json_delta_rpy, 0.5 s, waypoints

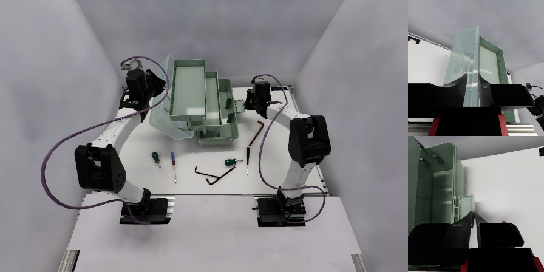R 515 -194 122, 80 16 -58, 4 -98 -21, 8. L 494 232 298, 97 -9 -24, 5 -84 54, 26. Camera -119 23 854, 51 2 -86, 0 -100 -2

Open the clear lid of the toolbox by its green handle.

{"right": {"position": {"x": -0.1, "y": -0.2, "z": -0.1}, "grip": 0.00}, "left": {"position": {"x": -3.2, "y": 43.0, "z": -44.7}, "rotation": {"roll": -15.3, "pitch": -1.9, "yaw": -2.1}, "grip": 0.15}}
